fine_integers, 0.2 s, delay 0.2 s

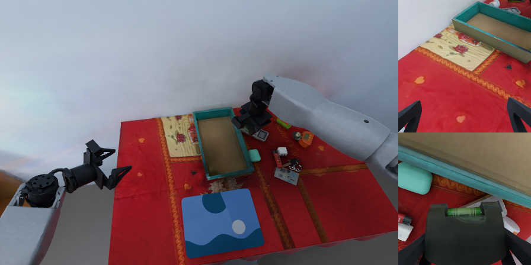R 603 -215 116, 0 0 -100, 90 44 0, 62. L 478 278 188, 55 -67 -50, -77 -63 1, 90. Base. Head -8 56. Camera 171 53 775, 54 -7 -84, -13 -99 -1
60264,-21542,11575,16681,26586,-47,6233,47767,27847,18755,21698,-10198,12481,8955,0,0,0,-1432,9765

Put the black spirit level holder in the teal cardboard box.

54727,-12447,11869,16772,26485,-21,4832,47779,27828,18760,21691,-10198,12493,8937,0,0,3,-1432,9765
